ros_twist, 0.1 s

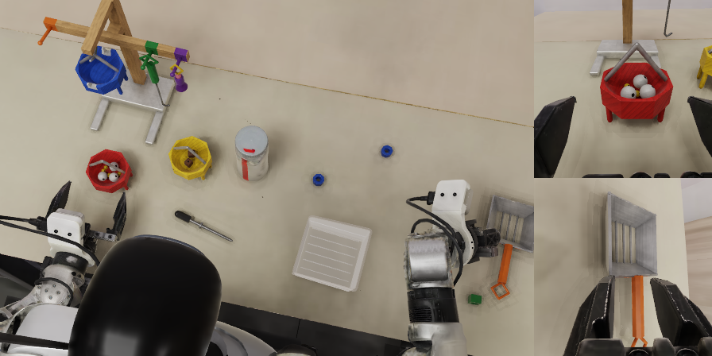R 305 -377 53, 47 -64 -61, -5 -71 70, 26. L 231 220 53, 99 5 -15, 5 -100 -4, 81. Camera -22 -115 992, 34 8 -94, 24 -97 0

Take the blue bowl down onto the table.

right_twist: {linear: {x: 0.000, y: 0.000, z: 0.000}, angular: {x: 0.00, y: 0.00, z: 0.00}}
right_gripper: {position: 0.026}
left_twist: {linear: {x: 0.147, y: 0.032, z: 0.238}, angular: {x: 0.00, y: 0.03, z: 0.08}}
left_gripper: {position: 0.082}
